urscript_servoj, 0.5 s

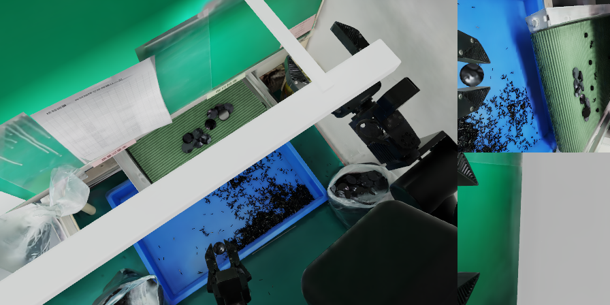R joints 24 -6 -3 -161 -5 32 0, 438 -223 609, 99 6 14, 5 -100 5, 103. L joints 38 37 -32 -126 18 13 29, 245 101 178, 76 -24 -60, -30 -95 0, 31. Camera 172 120 1214, 25 -17 -95, -56 -83 0
servoj([0.4156, -0.0993, -0.0545, -2.8020, -0.0804, 0.5615, 0.0081]) # right
rq_move(0) # right
servoj([0.6553, 0.6513, -0.5592, -2.1937, 0.3156, 0.2271, 0.5108]) # left
rq_move(177) # left

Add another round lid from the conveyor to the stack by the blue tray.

servoj([0.7373, 0.5567, -0.6268, -1.6921, 0.1369, -0.2540, 0.4083]) # left
rq_move(193) # left
